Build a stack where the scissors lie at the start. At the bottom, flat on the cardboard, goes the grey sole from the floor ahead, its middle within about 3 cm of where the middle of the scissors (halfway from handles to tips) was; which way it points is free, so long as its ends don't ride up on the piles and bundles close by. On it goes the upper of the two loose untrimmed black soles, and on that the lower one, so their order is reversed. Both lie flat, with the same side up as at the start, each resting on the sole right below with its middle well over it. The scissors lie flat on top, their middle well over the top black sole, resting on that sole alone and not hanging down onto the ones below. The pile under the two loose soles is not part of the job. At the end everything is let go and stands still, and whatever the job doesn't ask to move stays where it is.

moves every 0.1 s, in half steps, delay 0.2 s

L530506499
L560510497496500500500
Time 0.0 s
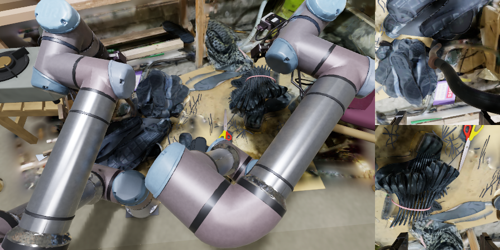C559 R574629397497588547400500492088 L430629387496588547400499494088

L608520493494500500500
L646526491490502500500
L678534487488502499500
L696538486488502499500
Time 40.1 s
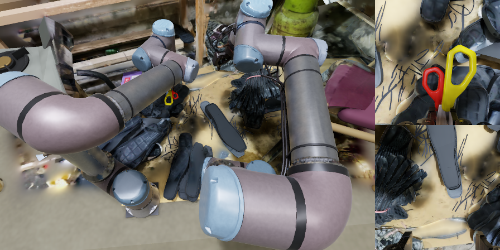C559 R543642405494594534403502477079 L483685409499600502404500472019

R540312504524522509500 L685552401502476502490
R534334502522520507500 L685554401502474502490
R524382501516514505500 L685558403502474502490
R514422499510510502500 L683560403504474502490
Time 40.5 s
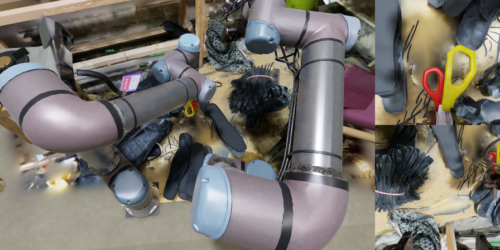C559 R548618407495590544401501487079 L505690398499600502407500463019

R508456500506506502500 L683562403504474502490
R504476498 L681564403504474502490
R502488498 L662558414502476502490
R500492498 L642552425502480500490
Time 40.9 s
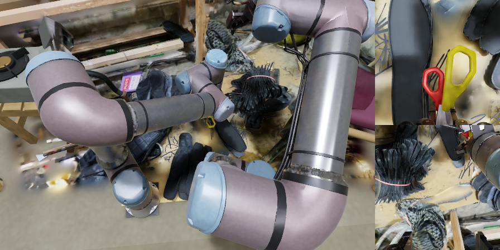C559 R550607407496587549400500492079 L524696388498600503411500454019

R500494498 L602538447502486500490
L564524467502490500490
L537514480
L520506491
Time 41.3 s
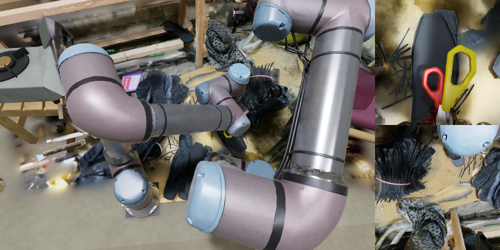C559 R550606407496587550400500493079 L544704377497600504416500445019

L510504496
L506502500
hold
hold
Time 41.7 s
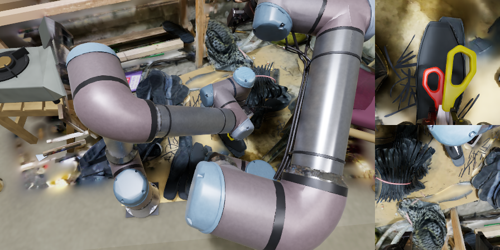C559 R550605406496587550400500493079 L548705375497600505417500444019

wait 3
L504524500
L510548500
L514568497
L516580497
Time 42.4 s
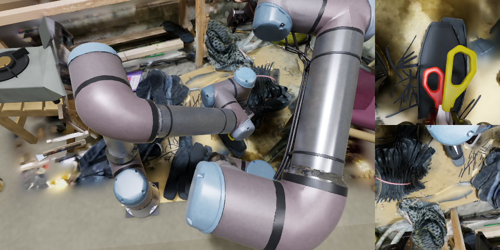C559 R550605406496587550400500493079 L548705375497600505417500444019

L514574495
L510566498
L504546498
L502530498
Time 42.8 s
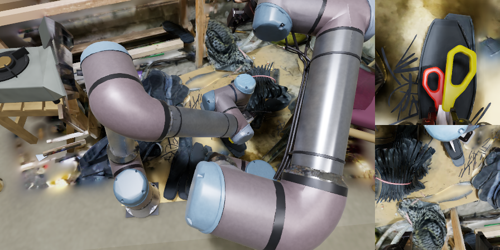C559 R550605406496587550400500493079 L550714375497600505417500444019

L500518498
L500510498
L498506498
hold
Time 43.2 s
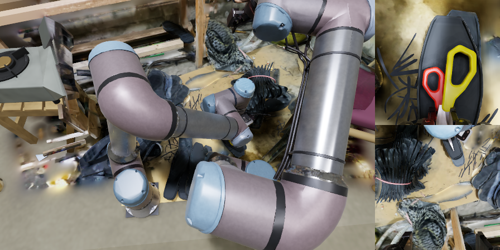C559 R550605406496587550400500493079 L551718375497600505417500444019

hold
hold
hold
hold
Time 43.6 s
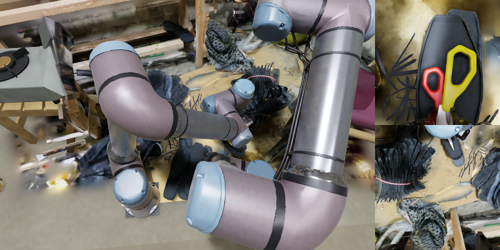C559 R550605407496587550400500493079 L551719375497600505417500444019

hold
L500498500498500500526
L500498500498500500526
L502498500500500500526
L502496502500500500526
L502498500500500500521
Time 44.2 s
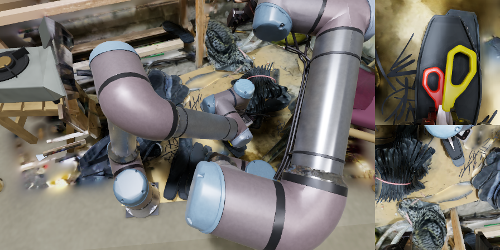C559 R550605407496587550400500493079 L550719375497600504417500444021

L502498500500500500505
hold
hold
hold
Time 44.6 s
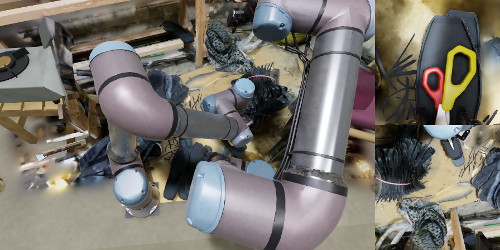C559 R550605407496587550400500493079 L551718375497600504417500444044

hold
hold
hold
hold
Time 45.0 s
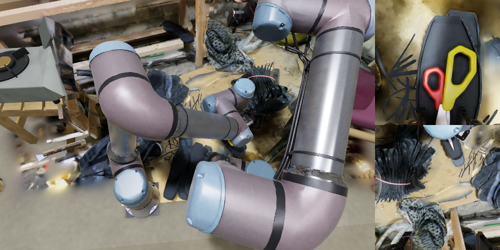C559 R550605407496587550400500493079 L551718375497600504417500444044

hold
hold
L498476500
L498452498
L490412498
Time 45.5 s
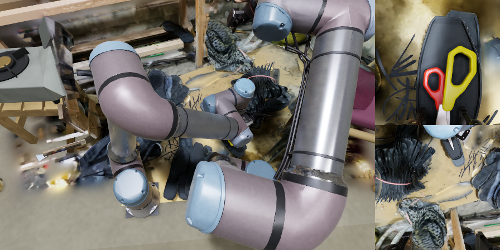C559 R550605407496587550400500493079 L551718375497600504417500444044

L482378497
L464358498
L448346499
L442358499
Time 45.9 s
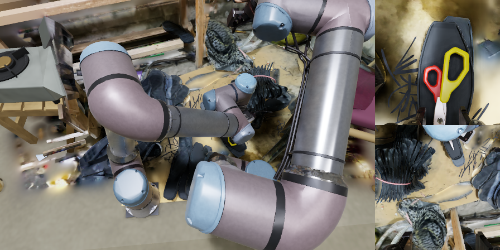C559 R550605407496587550400500493079 L550710375497600504417500444044

L440374499
L456412500
L470444499
L482468501
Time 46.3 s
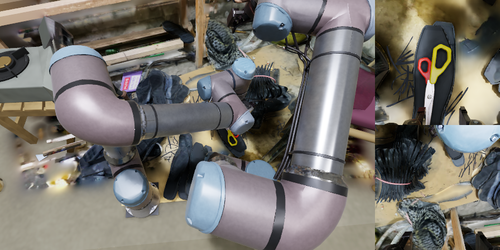C559 R550605407496587550400500493079 L544694374497600504417500444044

L492484500
L496492502
L498496502
hold
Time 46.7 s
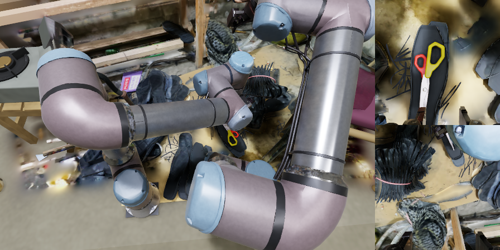C559 R550605407496587550400500493079 L541688374497600504417500444044

hold
hold
hold
hold
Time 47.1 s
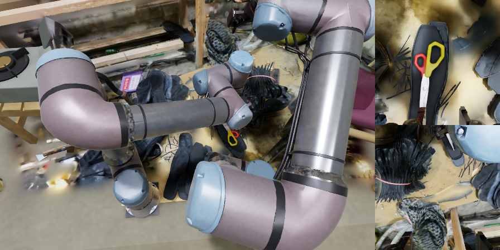C559 R550605407496587550400500493079 L541687374497600504417500444044

hold
hold
hold
hold
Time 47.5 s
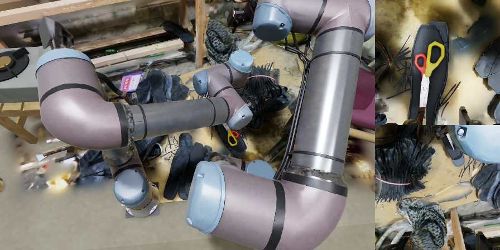C559 R550605407496587550400500493079 L541687374497600504417500444044

hold
hold
hold
hold
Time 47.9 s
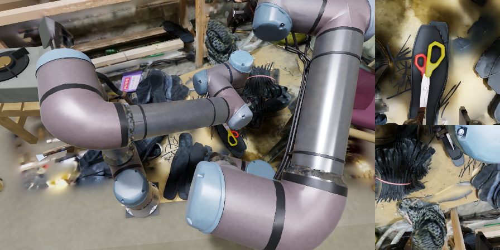C559 R550605407496587550400500493079 L541687374497600504417500444044

hold
